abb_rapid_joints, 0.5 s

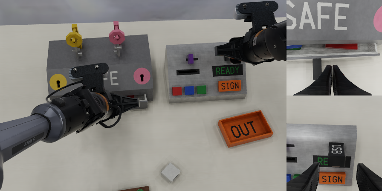R joints 5 107 -78 -10 33 17, 468 -211 159, 56 1 -83, 3 -100 0, 46. L joints -35 106 -58 33 19 -63, 384 106 81, 54 -12 -83, 1 -99 14, 0. Camera -16 37 729, 55 -2 -84, -4 -100 0
T_ROB_R: MoveAbsJ [4.6,107.0,-77.5,-10.1,33.3,16.8], vmax, fine, tool0;
T_ROB_R: g_MoveTo 45.7;
T_ROB_L: MoveAbsJ [-34.5,105.6,-57.8,33.3,19.3,-63.0], vmax, fine, tool0;
T_ROB_L: g_MoveTo 0.0;

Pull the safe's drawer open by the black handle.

T_ROB_R: MoveAbsJ [4.6,106.9,-77.4,-9.9,33.4,16.8], vmax, fine, tool0;
T_ROB_R: g_MoveTo 46.5;
T_ROB_L: MoveAbsJ [-38.2,106.1,-57.4,39.3,29.1,-70.5], vmax, fine, tool0;
